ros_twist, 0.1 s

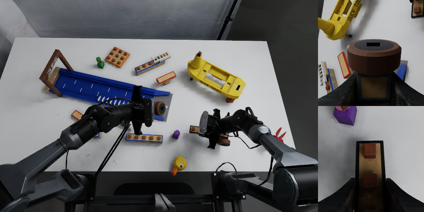R 207 -205 59, 10 38 -92, 97 -26 0, 31. L 253 13 210, 42 -60 -68, -85 1 -53, 31. Camera -6 2 851, 38 -2 -92, -1 -100 2

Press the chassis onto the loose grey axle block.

right_twist: {linear: {x: 0.003, y: 0.025, z: 0.021}, angular: {x: 0.13, y: 0.13, z: -0.36}}
right_gripper: {position: 0.000}
left_twist: {linear: {x: 0.069, y: 0.046, z: 0.005}, angular: {x: 0.15, y: -0.39, z: 0.07}}
left_gripper: {position: 0.000}
